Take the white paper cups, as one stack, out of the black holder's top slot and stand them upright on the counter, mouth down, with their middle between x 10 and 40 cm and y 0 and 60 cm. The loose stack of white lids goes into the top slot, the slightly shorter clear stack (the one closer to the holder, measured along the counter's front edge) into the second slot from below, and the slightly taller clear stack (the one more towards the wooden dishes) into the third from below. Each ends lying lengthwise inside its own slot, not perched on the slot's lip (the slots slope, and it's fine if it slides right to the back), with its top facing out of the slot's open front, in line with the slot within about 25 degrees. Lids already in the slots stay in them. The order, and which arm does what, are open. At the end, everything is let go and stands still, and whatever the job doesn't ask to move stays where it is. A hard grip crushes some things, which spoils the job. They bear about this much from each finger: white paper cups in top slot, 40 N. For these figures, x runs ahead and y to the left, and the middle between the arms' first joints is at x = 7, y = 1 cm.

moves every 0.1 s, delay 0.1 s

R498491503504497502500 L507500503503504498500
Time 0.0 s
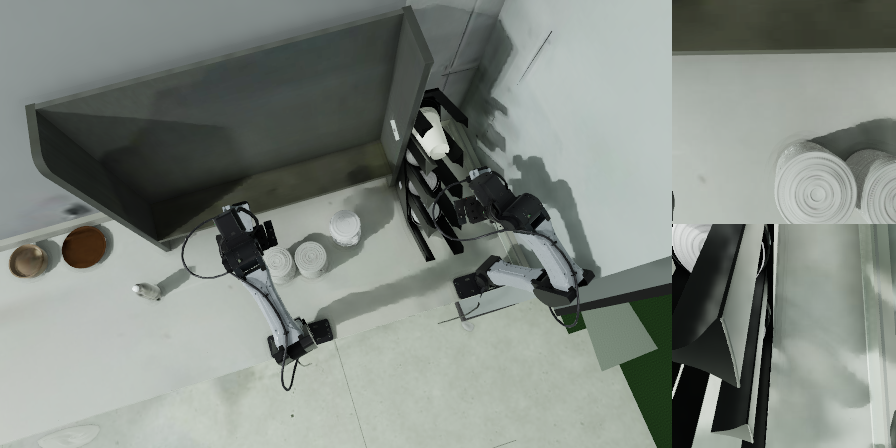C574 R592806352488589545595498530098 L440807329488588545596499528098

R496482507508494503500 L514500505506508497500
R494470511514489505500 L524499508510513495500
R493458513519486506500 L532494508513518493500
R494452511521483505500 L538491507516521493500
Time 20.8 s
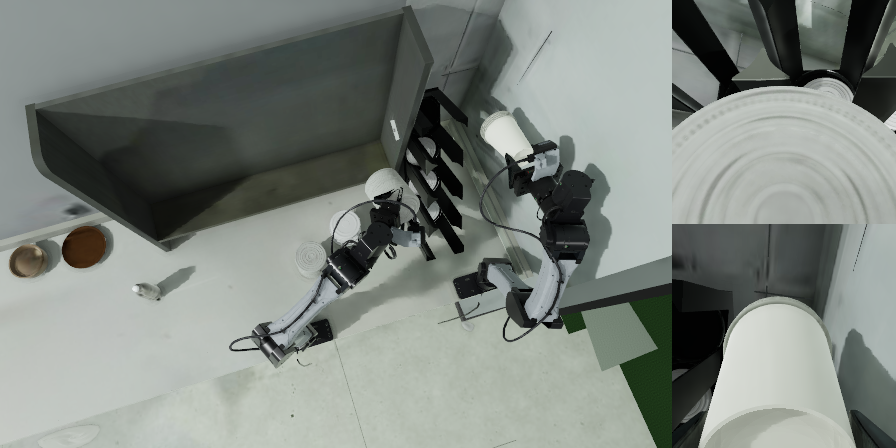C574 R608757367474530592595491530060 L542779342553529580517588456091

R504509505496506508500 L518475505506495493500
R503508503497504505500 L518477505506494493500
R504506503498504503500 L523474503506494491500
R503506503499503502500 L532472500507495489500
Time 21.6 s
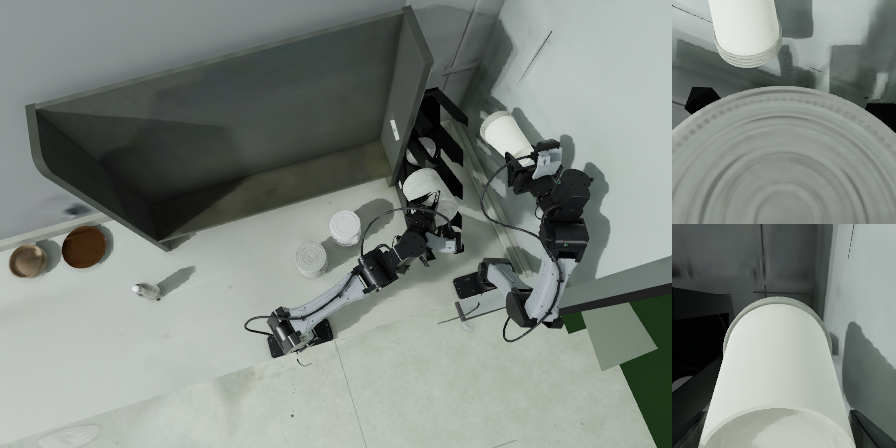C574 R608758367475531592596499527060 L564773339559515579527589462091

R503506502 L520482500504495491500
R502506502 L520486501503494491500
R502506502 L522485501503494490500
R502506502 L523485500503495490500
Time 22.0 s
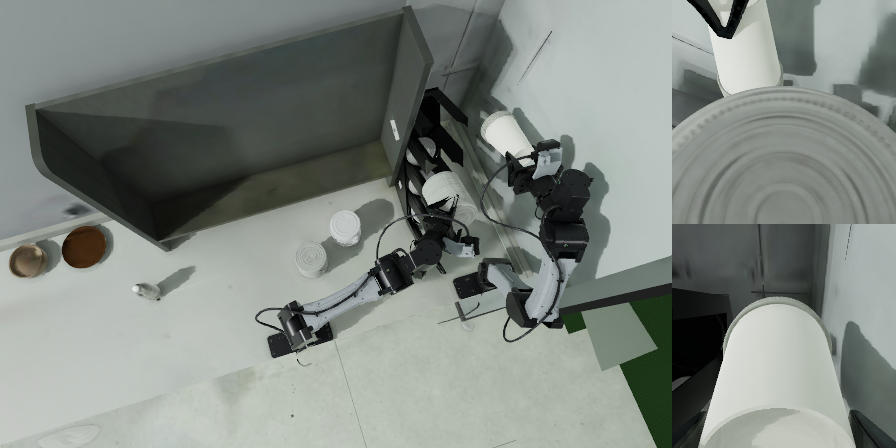C574 R608758367476531592597499526060 L575772336562508578533587465091

R502506502 L513496507502495492500
R502506502 L503500514502494494500
R502506502 L497504517501494495500
R502505502 L497509514500494498500
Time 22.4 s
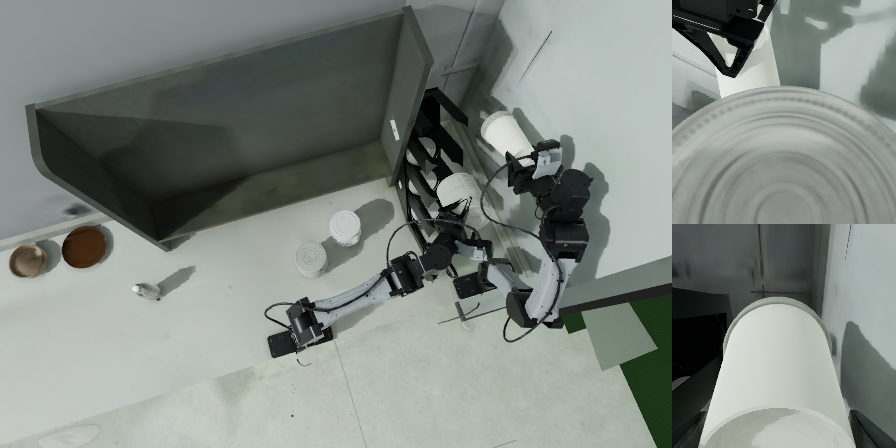C574 R608758367476531592597499526060 L582771335563501577540585466091

R502506502 L496513516499494500500
R502504502 L495511517500494500500
R502504501 L494511518500494500500
R501503501 L494511517500495500500
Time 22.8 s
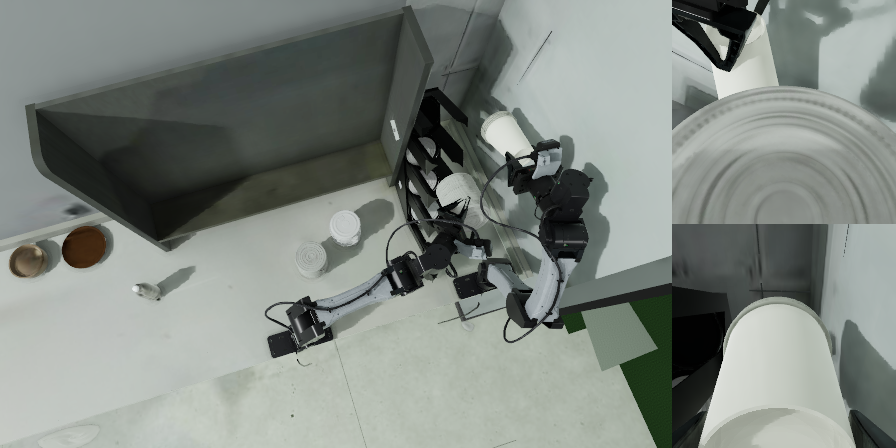C574 R608759368476531592597499525060 L582774336562501578541585467091

R501503501 L495510516500495500500
R501503501 L495509516500496500500
R501503501 L495508515500496499500
R501503501 L496506513500496499500
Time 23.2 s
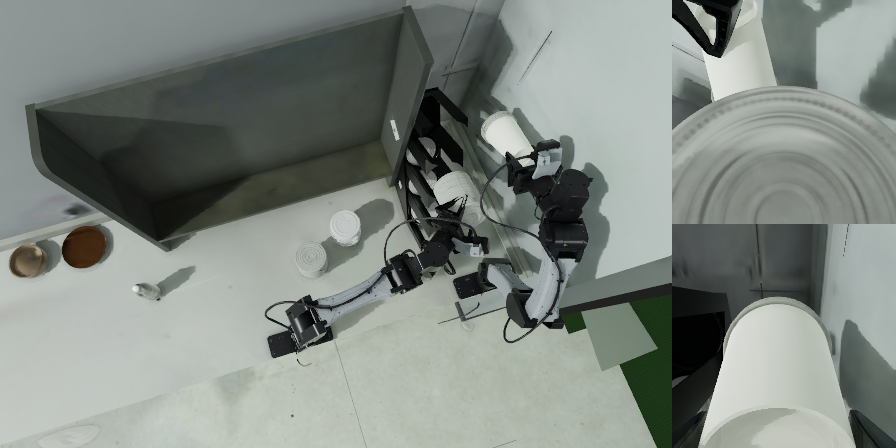C574 R608759368476531592597499525060 L581777338562501579541585467091

R501503501 L496504511500496500500
R501503501 L496501510500496499500
R501503501 L496501510500496499500
R501502501 L496501510500496499500
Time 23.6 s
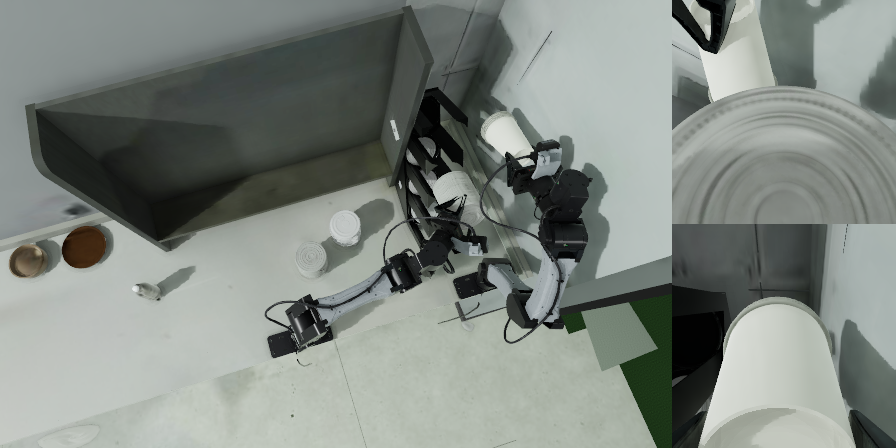C574 R608759368477531592597499525060 L581778339562501579541585467091

L496501510500496499500
L496501510500495499500
L497502509500496500500
L498502507500497500500
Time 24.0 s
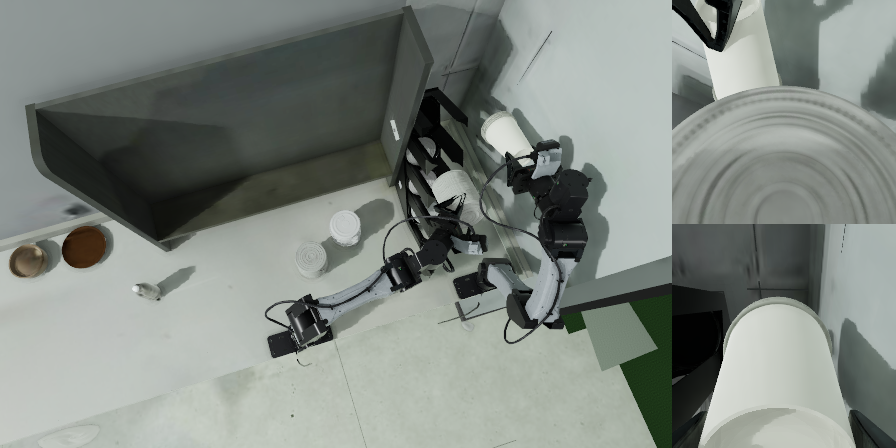C574 R609759368477531592597499524060 L581778339561501579541585467091

L497500506500497500500
L497499505500497500500
L498499505
L498499505
L498499504
L498499504
L497499505
L497499504
L498499504
L498499505
L497499504
L498499504
L498499504
L497499504
L497499504
L497499504
L497501507
L497503509500497500500
L497504509
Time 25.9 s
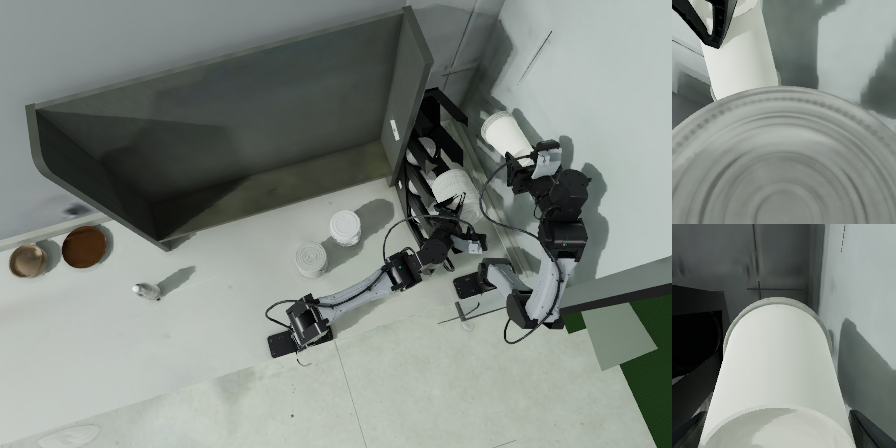C574 R609759368477531592597500524060 L581778340561501579541585467091

L498506509
L498508508
L498509508
L499510508
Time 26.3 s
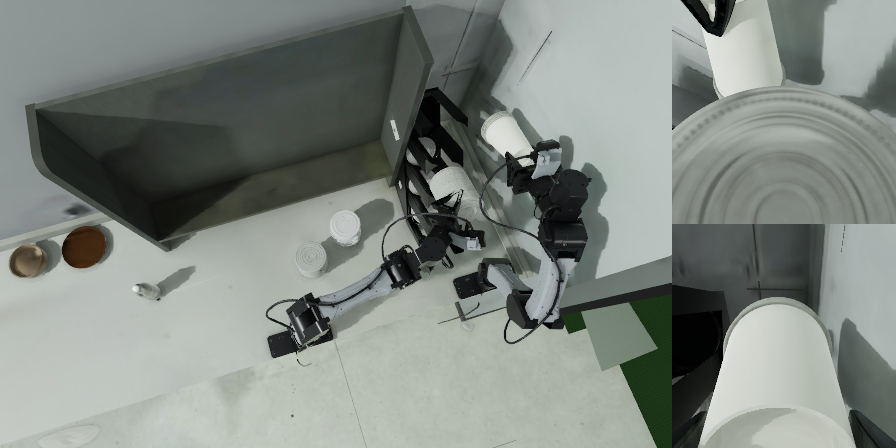C574 R609759368477531592597500524060 L579779343559501580542585468091

L500509508
L500508507
L500509506
L500509506
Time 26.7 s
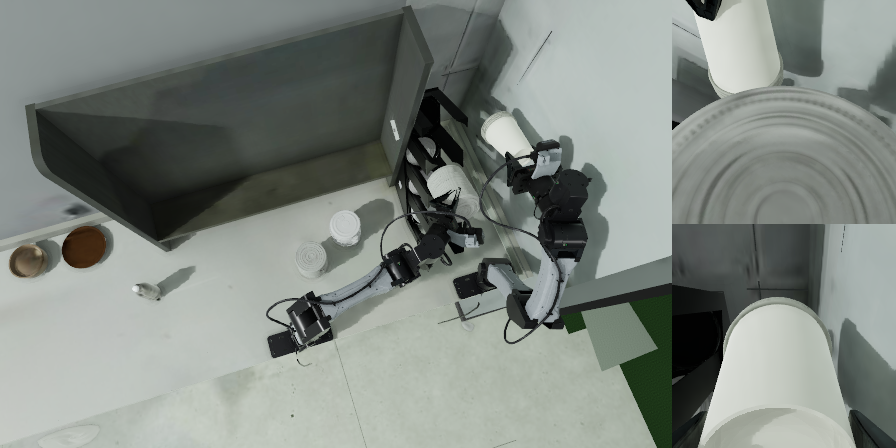C574 R609759368477531592597500524060 L579781345558501581542585469091

L501509505
L501510505
L501510505
L501510505
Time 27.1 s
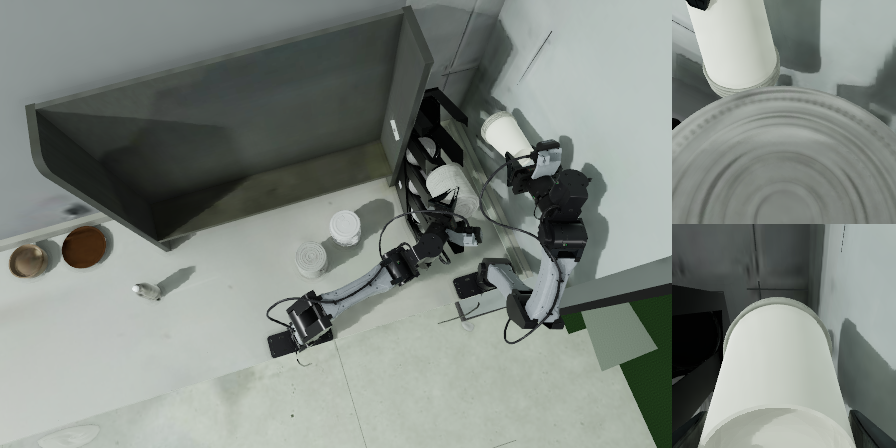C574 R609759368477531592597500524060 L578783346559501581543585469091

L500509506
L500509507
L500508507
L500508507
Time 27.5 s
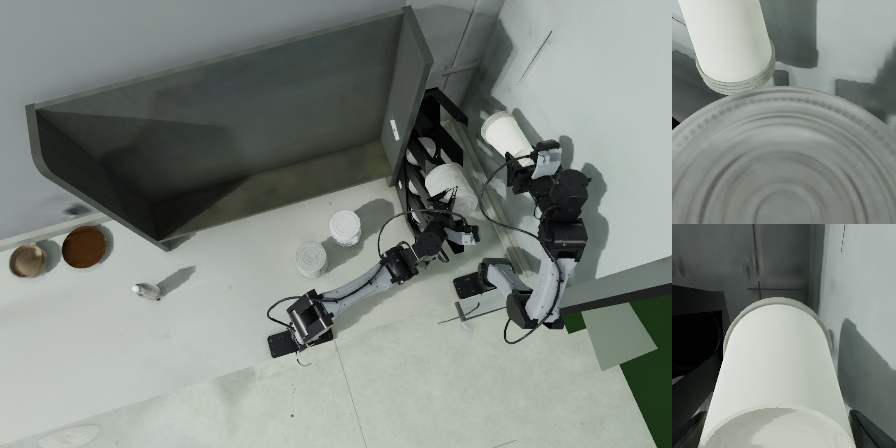C574 R609759368477531592597500524060 L578786347558501581543585469091

L500508507
L500507507
L500508507
L500508508
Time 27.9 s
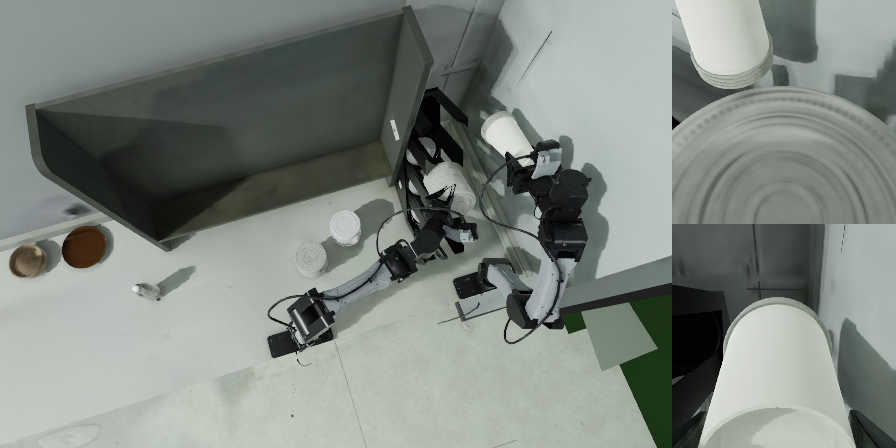C574 R609759368477531592597500524060 L578787349558501581543585469091

L500507507
L500507508
L500506508
L500506508
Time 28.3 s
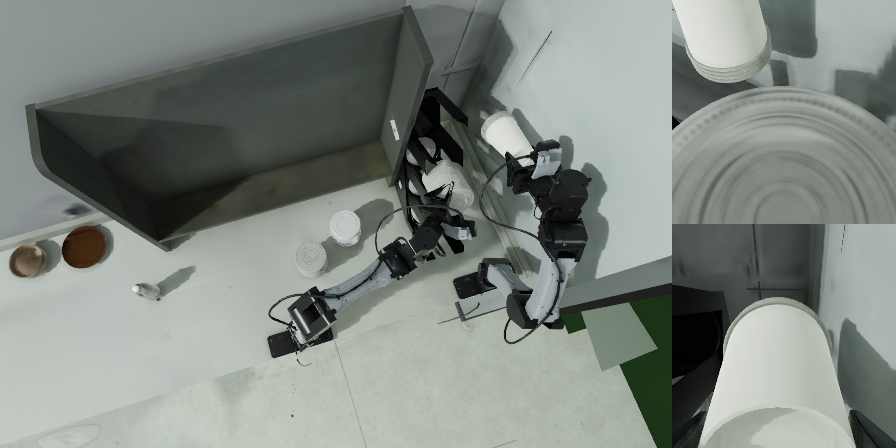C574 R609759368477531592597500524060 L577788351558501581542585469091

L500507508
L500507508499500500500
L500507507
L500507507
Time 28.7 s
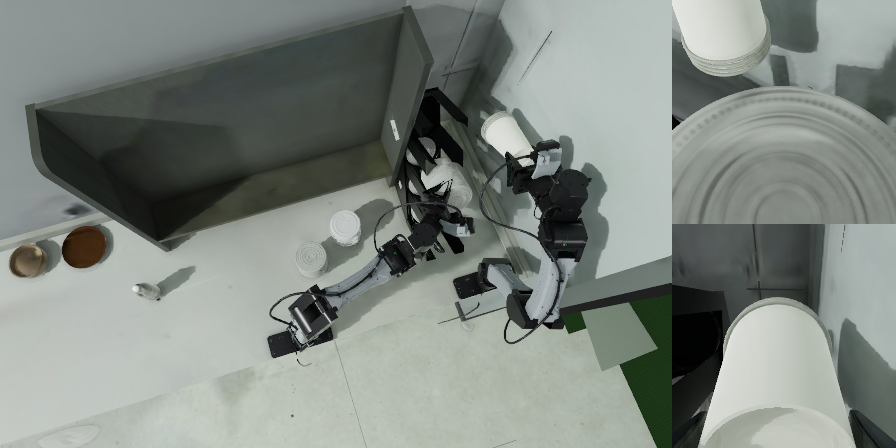C574 R609759368477531592597500524060 L576790354558501581543585468091

L499506508
L499506508
L499507508
L500507508
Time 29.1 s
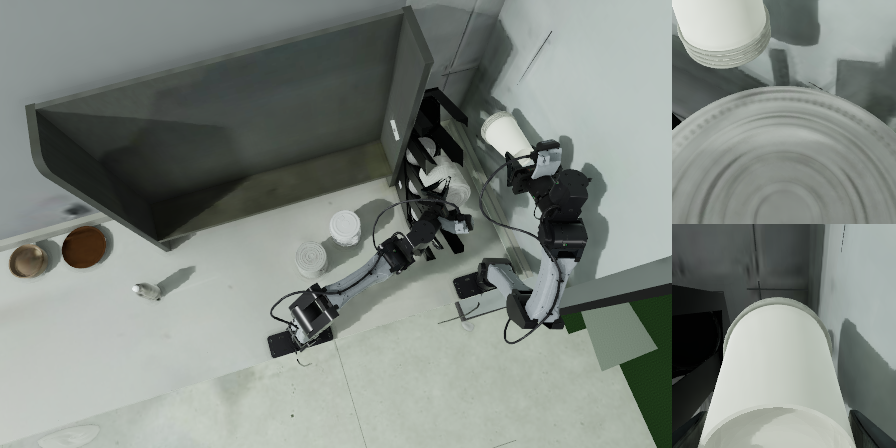C574 R609759368477531592597500524060 L576791356558501581543585468091

L501507507
L500507508
L500506508
L499505508
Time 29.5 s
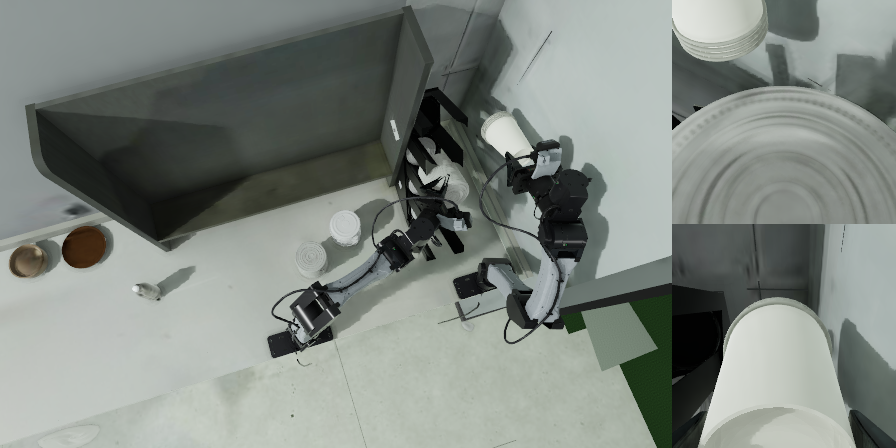C574 R609759368477531592597500524060 L575792358558501581543585468091

L500506508499500500500
L500506508
L500505508
L500503506
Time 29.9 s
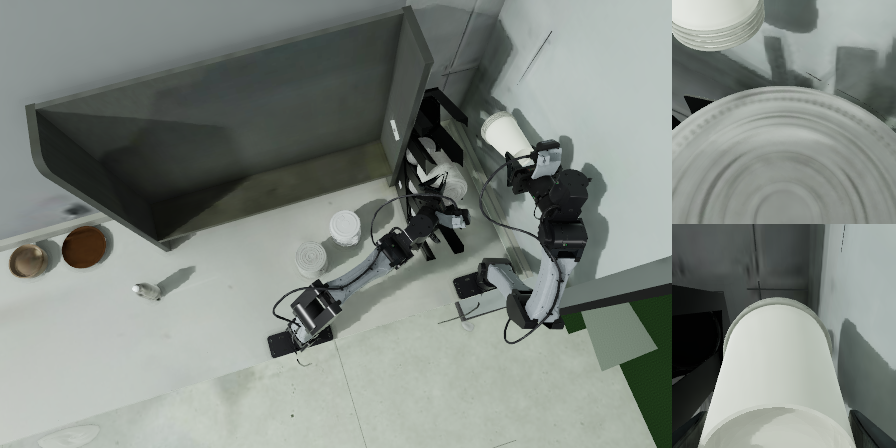C574 R609759368477531592597500524060 L575794360558502581542584467091

L501500503
hold
hold
hold
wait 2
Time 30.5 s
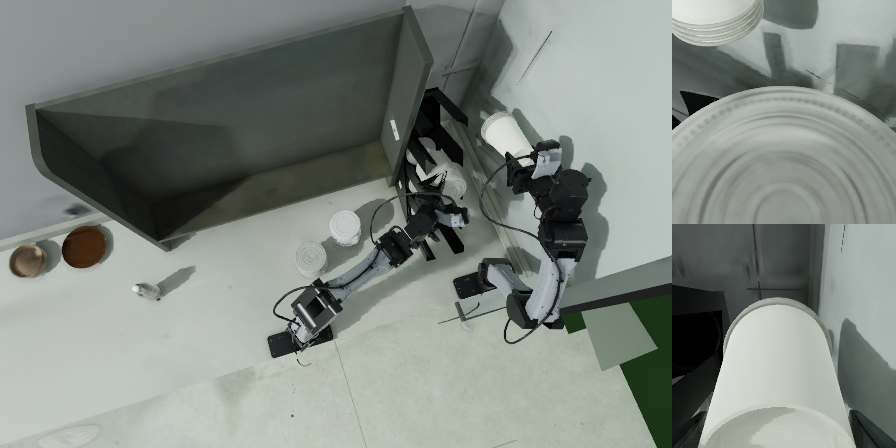C574 R609759368477531592597500524060 L575794361558502581543584467091

L501500501500500499514
L501500501500500500509
L501501501499500500505
L502502499
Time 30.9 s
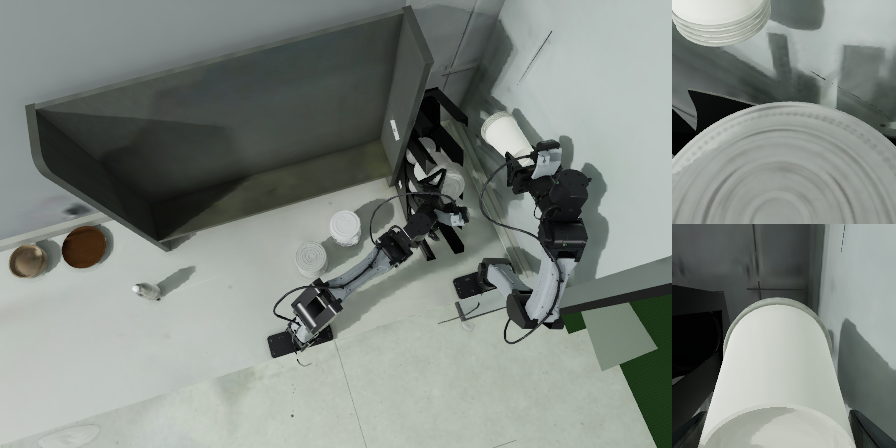C574 R609759368477531592597500524060 L574794361558501582544584468098

L502502499
L502502499
L502502500
L502502500
L503500496496501500500
L504499492492501499500
L504497488489501498500
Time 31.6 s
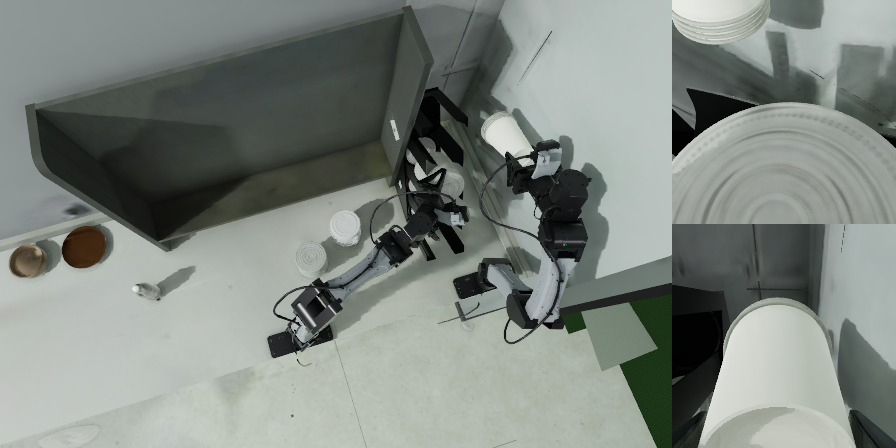C574 R609759368477531592597500524060 L574794362557503582544583466098

L503495486488500496500
L497492473491501496500
L491488460494502496500
L479486457497503499500
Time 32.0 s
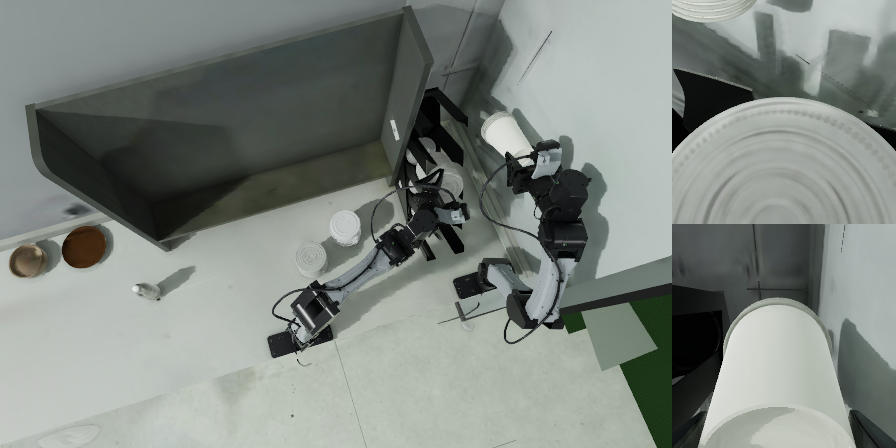C574 R609759368477531592597500524060 L573795359556512582546578457098

L465485464499501502500
L470488477
L469494493500500505500
L465503505500501509500
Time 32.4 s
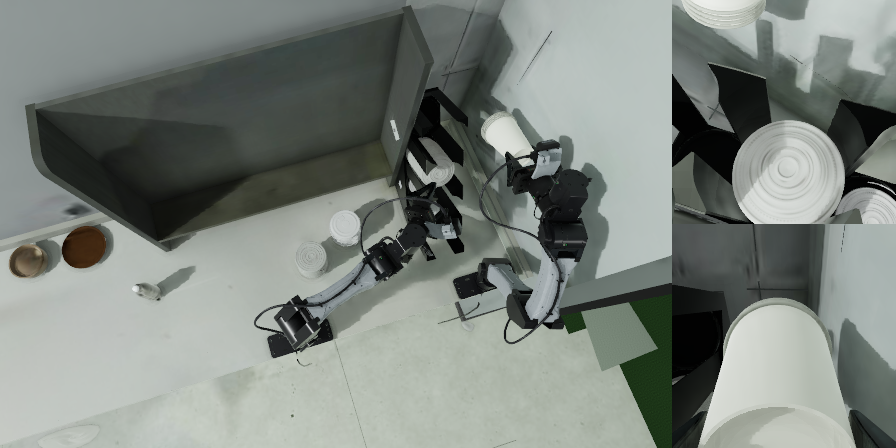C574 R609759368477531592597500524060 L566790349558514580544577455098

L458508511499501512500
L468502507501502509500
L470501502501503508500
L467507501499503510500
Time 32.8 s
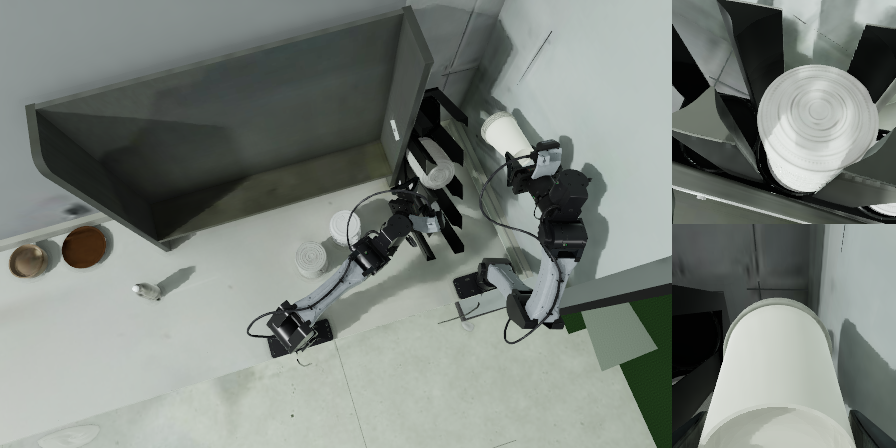C574 R609759368477531592597500524060 L555792354555522581537580453098

L460512505498502512500
L471506502500503508500
L472508500499503508500
L468513498497503509500
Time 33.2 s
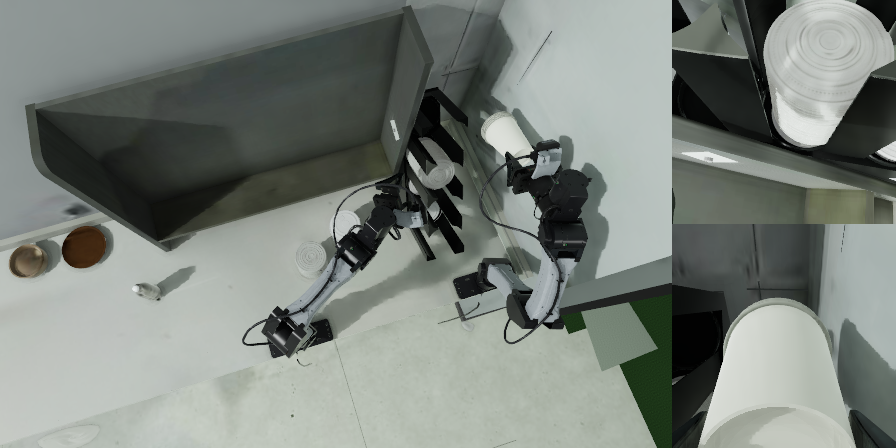C574 R609759368477531592597500524060 L544795357553529580530581450098

L460516501496502510500
L471509498499502508500
L473510496498503507500
L470516494496503508500
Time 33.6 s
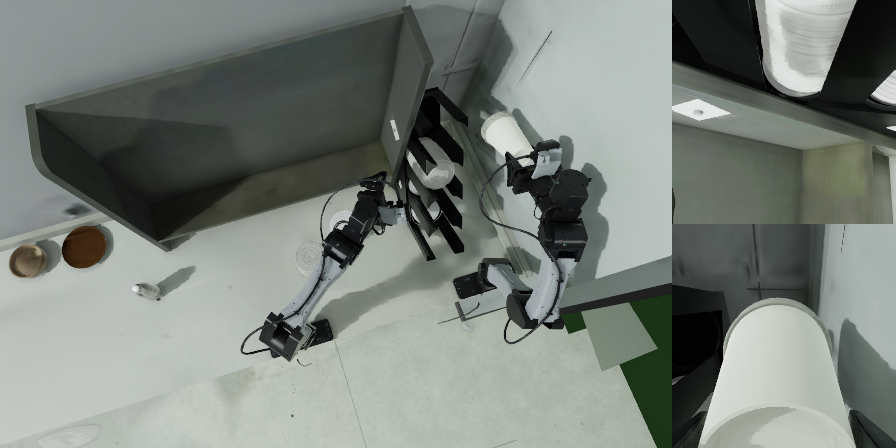C574 R609759368477531592597500524060 L533800360549538578524581446098

L462520495494501509500
L473513494497502506500
L474512492497502505500
L470517490495502506500
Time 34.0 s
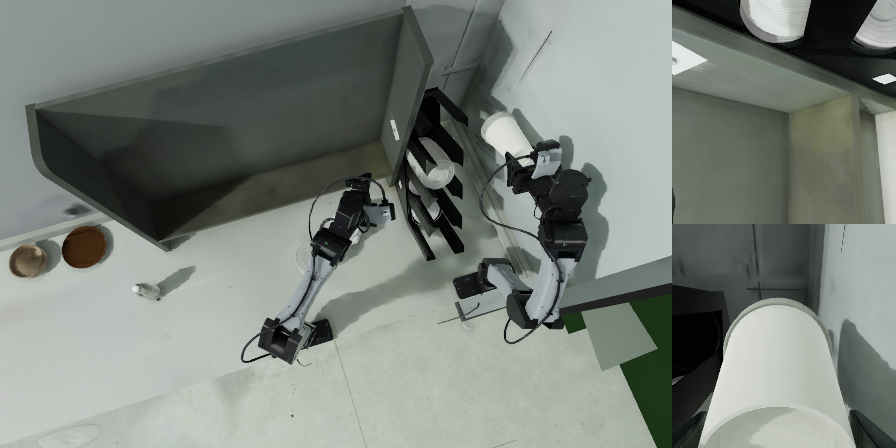C574 R609759368477531592597500524060 L523805360546546576519578441098

L463521490493501507500
L474514491496502505500
L476514489495503504500
L472518486493502504500
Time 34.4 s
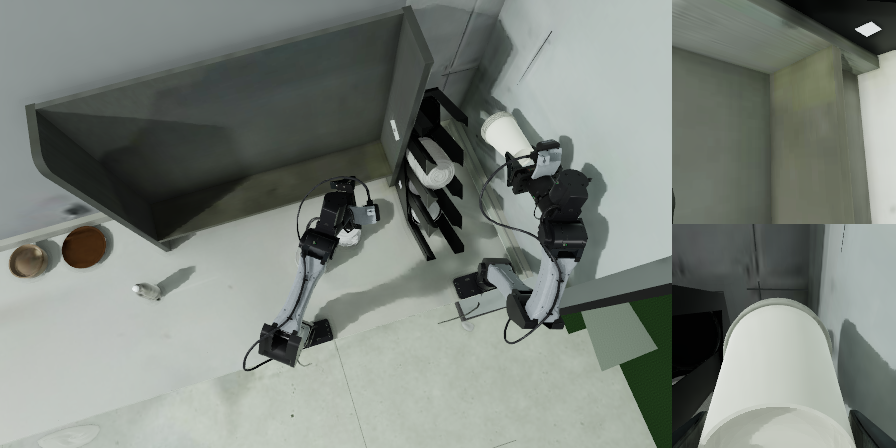C574 R609759368477531592597500524060 L512811360542554573517574435098

L466522485492501504500
L477515487495502503500
L478515484494502502500
L475517481493502501500
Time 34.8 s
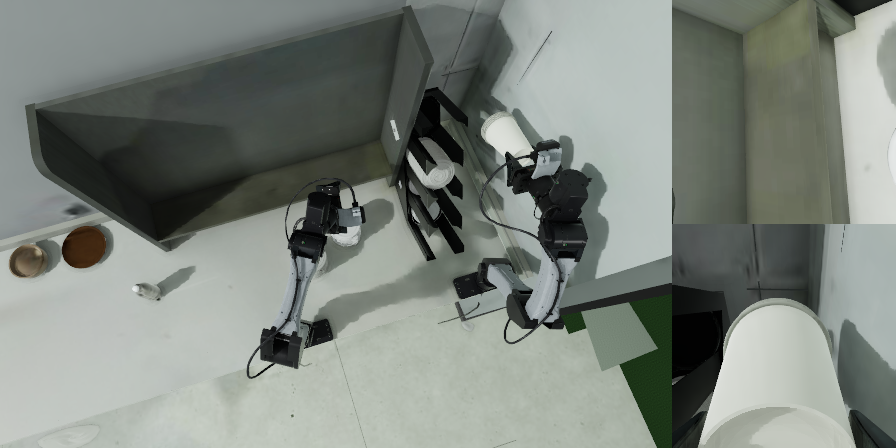C574 R609759368477531592597500524060 L502817357538562568517568429098

L468521479491501501500
L479515483494502501500
L481515481494502500500
L479518477493502499500
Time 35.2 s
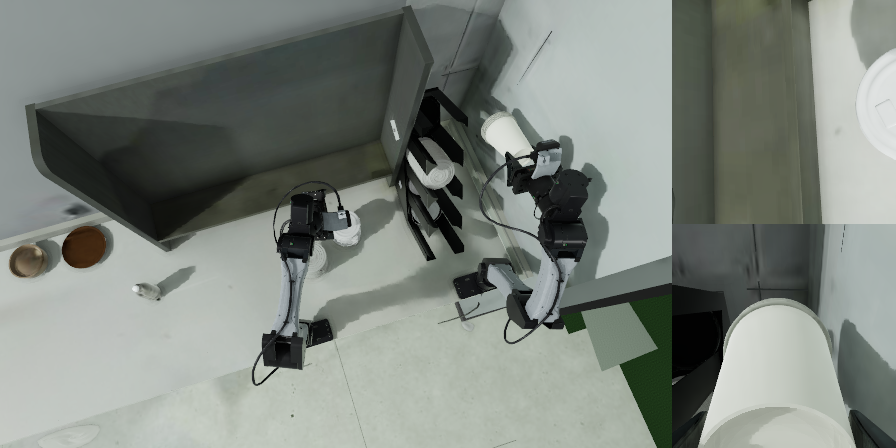C574 R609759368477531592597500524060 L492823354536569563519561423098

L472521473491500498500
L483514479494502498500
L485513477494502497500
L483516472492501495500
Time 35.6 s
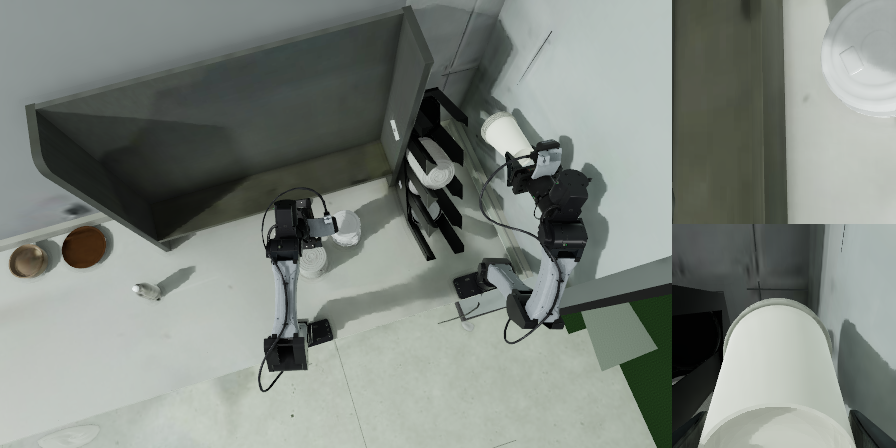C574 R609759368477531592597500524060 L483828348535574557523552418098

L478520467490499494500
L487513476494501495500
L490511474495501494500
L489513469494499491500
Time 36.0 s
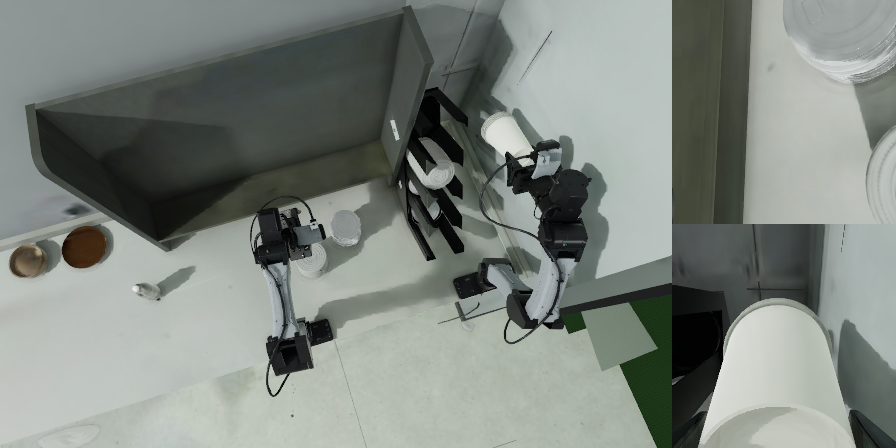C574 R609759368477531592597500524060 L475834340536578550530541414098

L487515465492498490500
L490513463493496487500
L492511462494495485500
L498507471498498488500
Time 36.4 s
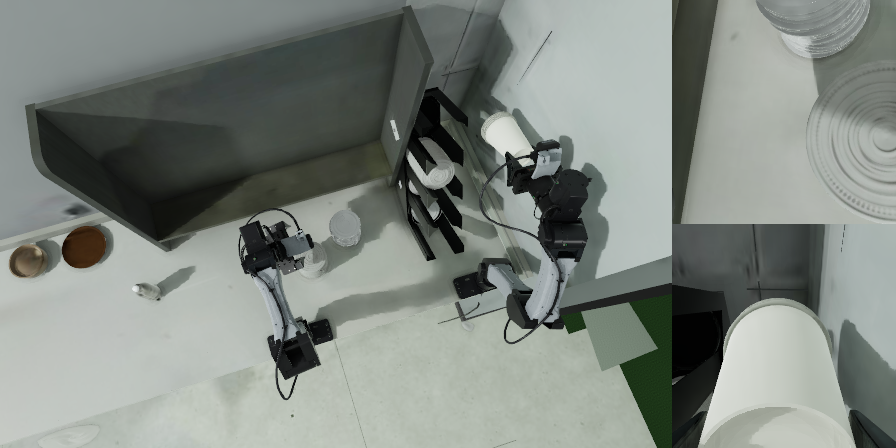C574 R609759368477531592597500524060 L468839329541580544543526413098

L501503474500497486500
L503503470500495483500
L504501468500491480500
L506497473503490480500
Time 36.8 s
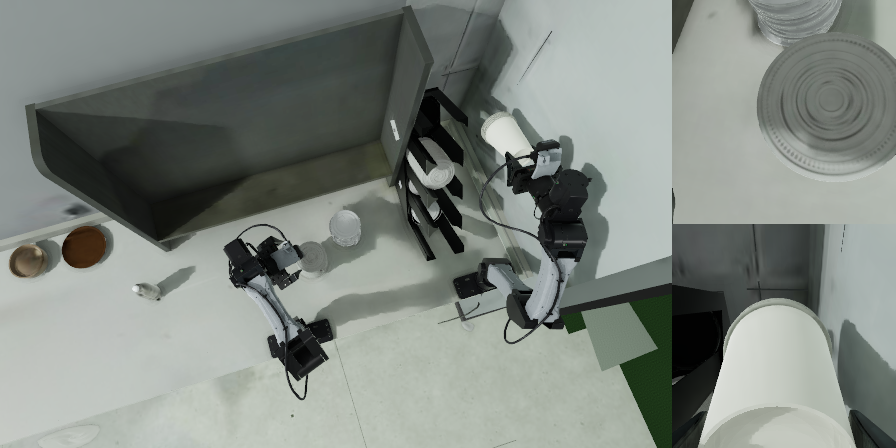C574 R609759368477531592597500524060 L465841319549575544556512418098

L507495484505495487500
L508494488507494488500
L509494487507492486500
L509495489506493488500
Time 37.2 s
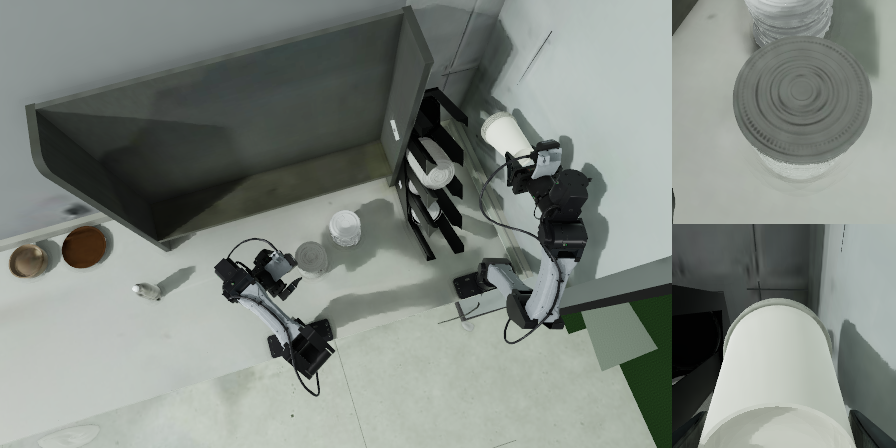C574 R609759368477531592597500524060 L464840313554567551567502426098

L508500496507497493500
L509504500506500496500
L509507499504500497500
L508507499504500497500
